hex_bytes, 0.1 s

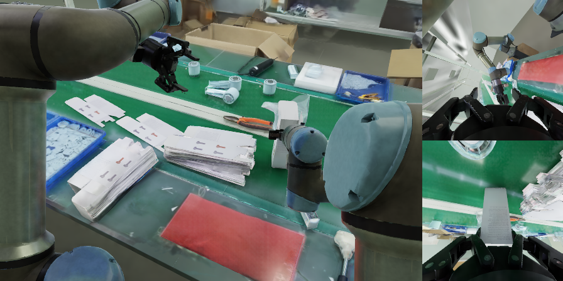R 248 591 751, 9 54 83, -99 0 11, 68. L -53 382 737, 78 16 -60, -34 92 -20, 87. Camera 729, 0 64 77, 100 0 0

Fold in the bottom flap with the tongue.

8008008008008008009DF800800800800800800002
